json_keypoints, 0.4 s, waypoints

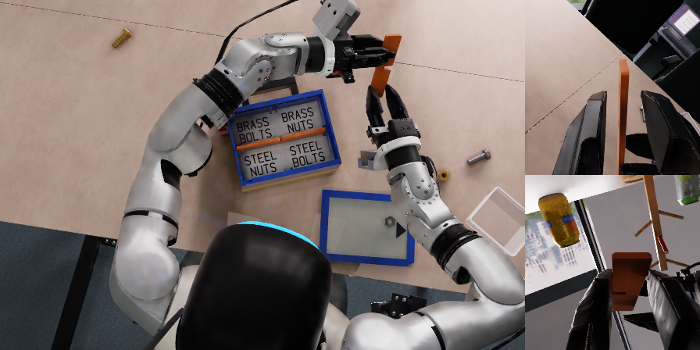R 377 -80 110, 85 50 -18, -44 85 27, 25. L 419 -62 163, 46 -85 -26, -66 -52 55, 25. Camera 56 7 920, 17 6 -98, 30 -95 0
{"right": {"points": [274.7, -140.1, 131.4, 386.5, -99.3, 104.3, 366.6, -61.2, 116.4]}, "left": {"points": [364.7, 40.3, 193.8, 404.7, -73.6, 175.4, 434.2, -50.3, 150.7]}}

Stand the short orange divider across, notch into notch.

{"right": {"points": [274.4, -139.8, 131.2, 380.8, -88.6, 107.5, 371.9, -71.5, 112.9]}, "left": {"points": [363.8, 38.9, 191.8, 403.3, -75.1, 172.1, 433.3, -51.2, 147.2]}}
